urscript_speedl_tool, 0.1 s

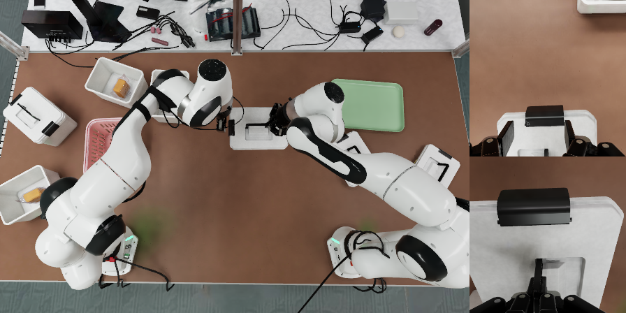R 136 1012 328, -40 92 1, 0 1 -100, 8. L -40 951 328, 3 100 -2, 5 2 100, 59. Camera 1302, 0 98 19, 100 0 0

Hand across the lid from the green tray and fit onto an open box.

speedl(in_tool([-0.055, 0.001, 0.027, 0.00, 0.00, 0.00]), a=5) # right
rq_move(255) # right
speedl(in_tool([-0.043, -0.010, 0.045, 0.00, 0.00, 0.00]), a=5) # left
rq_move(87) # left
